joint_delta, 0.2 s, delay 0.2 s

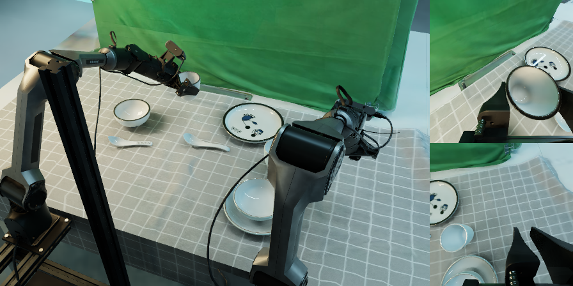R joints -10 93 -59 -2 24 -1, 392 -361 132, 52 -9 -85, -16 -99 0, 27. L joints -10 117 -86 -53 25 71, 530 129 122, 61 -46 -64, -61 -79 -2, 74. Camera -417 -340 838, 69 28 -67, 37 -93 0

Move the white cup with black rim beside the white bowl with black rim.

R500500500500500500501 L621516601294564820476
